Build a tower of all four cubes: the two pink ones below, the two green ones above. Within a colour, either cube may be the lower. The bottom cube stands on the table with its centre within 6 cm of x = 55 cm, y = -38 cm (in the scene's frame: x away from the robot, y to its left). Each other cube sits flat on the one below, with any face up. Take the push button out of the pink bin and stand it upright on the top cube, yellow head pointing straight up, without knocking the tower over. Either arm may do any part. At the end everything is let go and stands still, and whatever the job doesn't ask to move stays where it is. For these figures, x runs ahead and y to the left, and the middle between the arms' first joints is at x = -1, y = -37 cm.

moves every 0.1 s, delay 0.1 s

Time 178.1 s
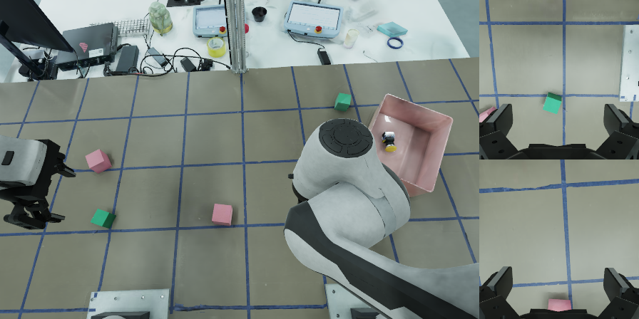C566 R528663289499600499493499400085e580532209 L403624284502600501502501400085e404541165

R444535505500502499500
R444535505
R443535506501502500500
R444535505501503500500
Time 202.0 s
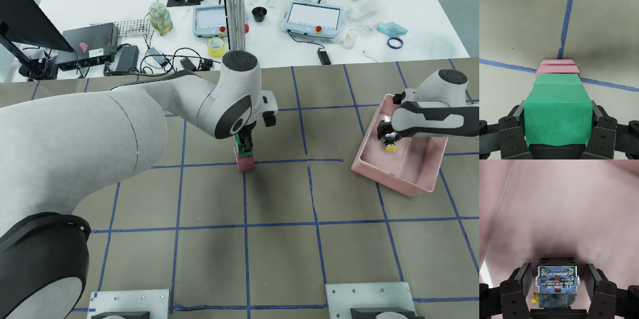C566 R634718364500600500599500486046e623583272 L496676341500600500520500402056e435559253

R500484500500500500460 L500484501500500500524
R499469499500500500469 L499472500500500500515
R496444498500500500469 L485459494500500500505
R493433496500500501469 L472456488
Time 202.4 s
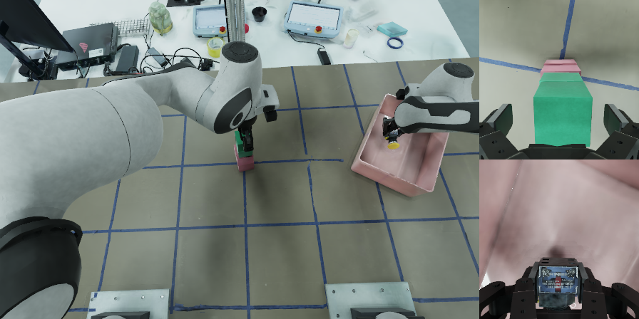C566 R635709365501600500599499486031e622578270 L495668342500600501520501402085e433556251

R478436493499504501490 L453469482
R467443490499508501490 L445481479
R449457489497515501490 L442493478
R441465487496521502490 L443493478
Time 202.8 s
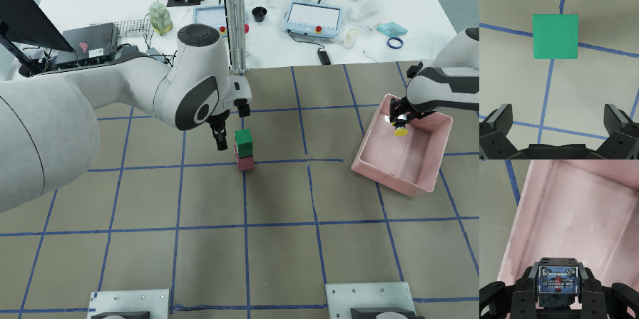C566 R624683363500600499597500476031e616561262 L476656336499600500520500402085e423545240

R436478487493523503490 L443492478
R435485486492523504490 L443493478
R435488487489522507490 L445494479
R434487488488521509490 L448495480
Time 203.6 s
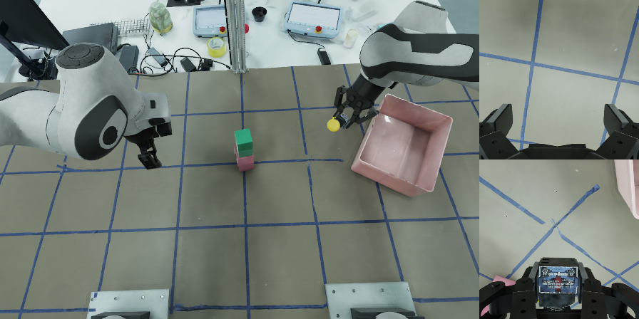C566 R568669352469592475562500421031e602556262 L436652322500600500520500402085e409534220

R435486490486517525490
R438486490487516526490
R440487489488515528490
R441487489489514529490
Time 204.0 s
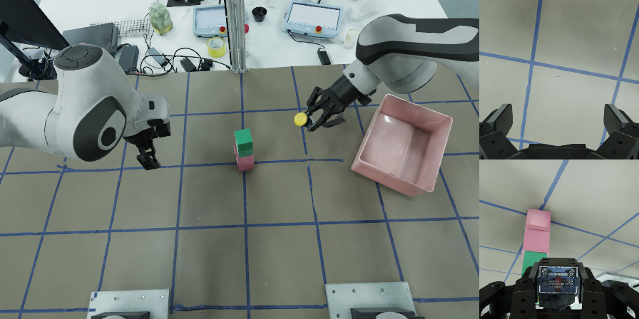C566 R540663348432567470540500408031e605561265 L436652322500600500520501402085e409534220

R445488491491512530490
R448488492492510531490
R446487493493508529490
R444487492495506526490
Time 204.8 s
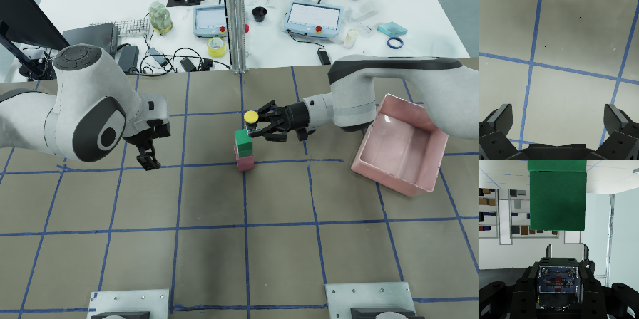C566 R498655342403509480520500402031e610576274 L436652322500600500520500402085e409534220

R504500500
R503499500
R499498499
hold
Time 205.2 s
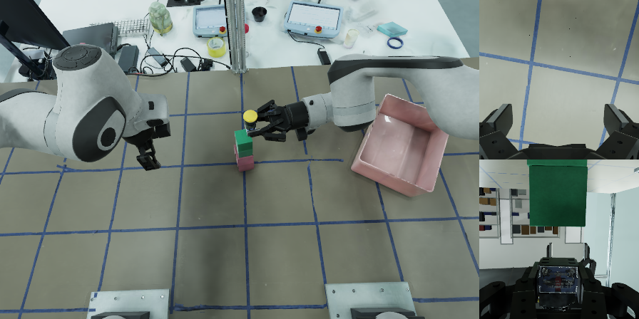C566 R499654342402509480520500402031e610575274 L436652322500600500520500402085e409534220

hold
hold
R490506498
R480512496
R482516497
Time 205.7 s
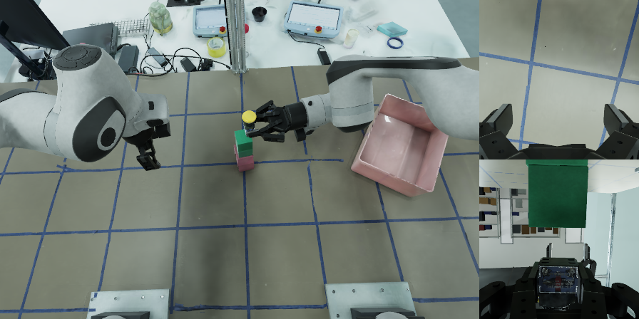C566 R497656341402509480520500402031e610576274 L436652322500600500520500402085e409534220

R494515501
R505510504
R503508501
R498504499
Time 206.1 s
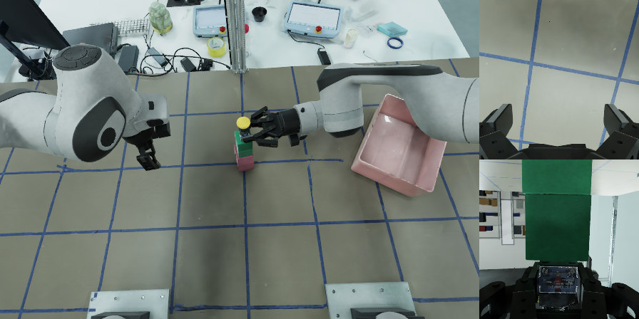C566 R494661340402509481519500402031e608580277 L436652322500600500520500402085e409534220

R498501501
hold
hold
hold
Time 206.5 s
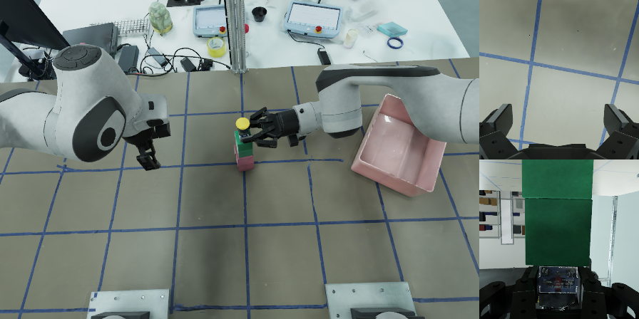C566 R493662341402509481519500402031e608580277 L436652322500600500520500402085e409534220

hold
R500501500500500500540
R500501500500500500540
R500500500500500500540
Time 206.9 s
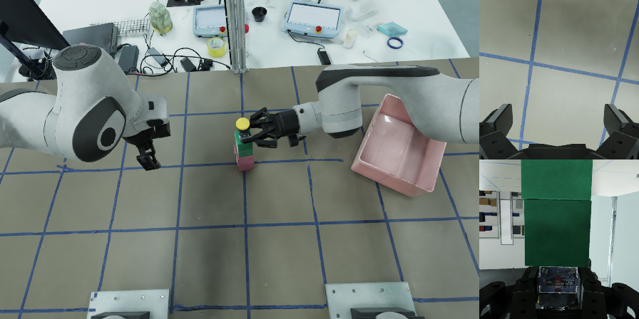C566 R494662340402509481520500402036e608580277 L436652322500600500520500402085e409534220

R500500500500500500540
R508500502500500500536
R516500503500500500527
R532499506500500500518
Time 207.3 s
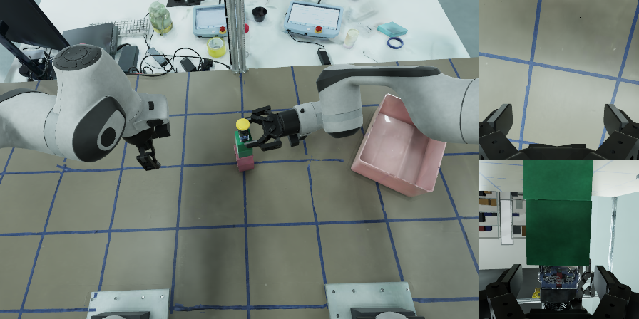C566 R495662341402509481520500402072e608580277 L436652322500600500520500402085e409534220

R542497507500500500508
R547492507
R545487507
R532487505
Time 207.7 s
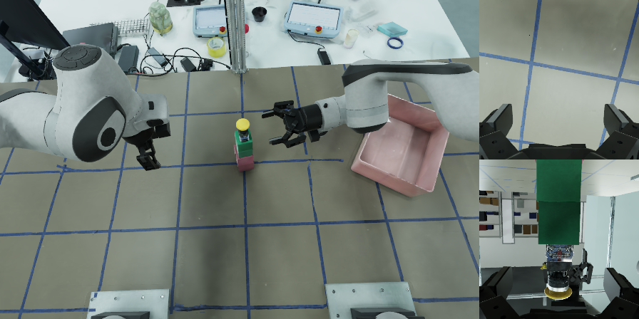C566 R513660344402508481519501402085e614578274 L436652322500600500520500402085e409534220

R522490504
R508497500
R502500499
hold
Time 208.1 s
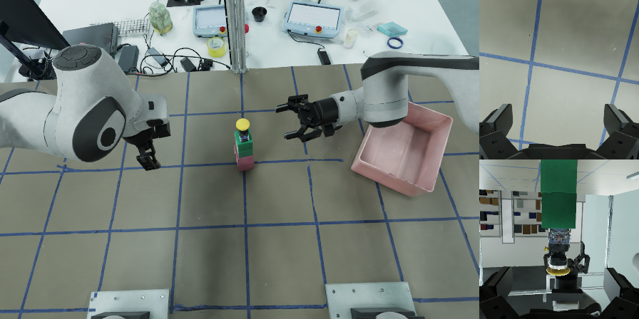C566 R521657346402509481520500402085e617576272 L436652322500600500520500402085e409534220

hold
hold
hold
hold
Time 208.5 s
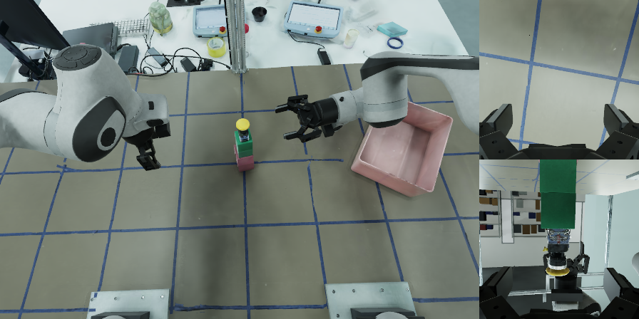C566 R520657346402509480520500402085e617576272 L436652322500600500520500402085e409534220

hold
hold
hold
hold
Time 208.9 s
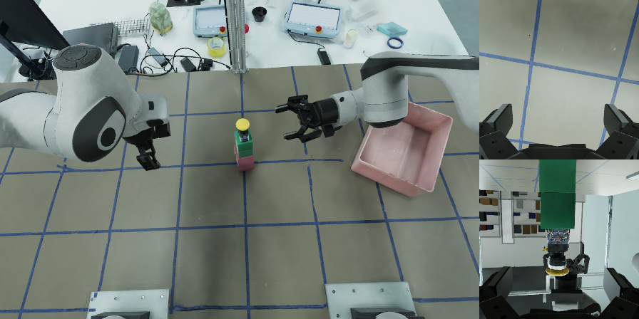C566 R520657346402509481520500402085e617576272 L436652322500600500520500402085e409534220

hold
hold
hold
hold
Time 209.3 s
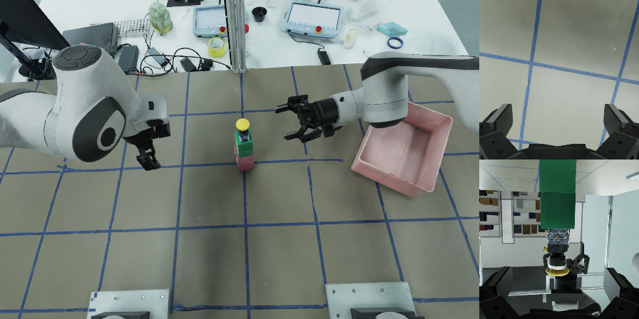C566 R520657346402509481520500402085e617576272 L436652322500600500520500402085e409534220

done
